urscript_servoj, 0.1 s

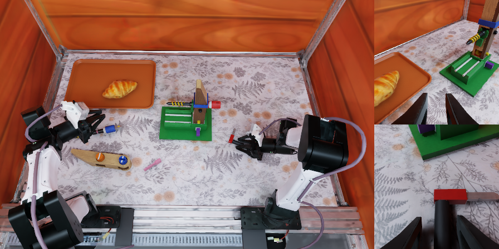R joints -13 106 36 -13 -61 -77, 282 -227 15, 27 83 -49, 93 -36 -9, 36. L joints 25 61 33 -13 68 39, 288 269 211, 65 -72 -25, -74 -67 0, 16. Camera -146 5 957, 48 -2 -88, 0 -100 3
servoj([-0.2293, 1.8488, 0.6241, -0.2255, -1.0564, -1.3384]) # right
rq_move(154) # right
servoj([0.4422, 1.0639, 0.5811, -0.2236, 1.1908, 0.6824]) # left
rq_move(209) # left

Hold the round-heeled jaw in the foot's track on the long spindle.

servoj([-0.2310, 1.8336, 0.6225, -0.2155, -1.0465, -1.3392]) # right
rq_move(150) # right
rq_move(210) # left
